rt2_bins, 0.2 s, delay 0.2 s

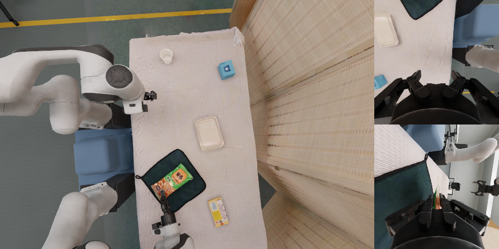R 356 -230 102, -18 92 -36, -9 35 93, 15. L 322 253 296, -4 1 -100, -100 1 4, 85. Camera 508 61 1140, 1 7 -100, 100 -9 1

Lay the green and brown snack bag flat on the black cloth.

0 127 127 115 126 128 128 164 128 128 128 128 128 128 0
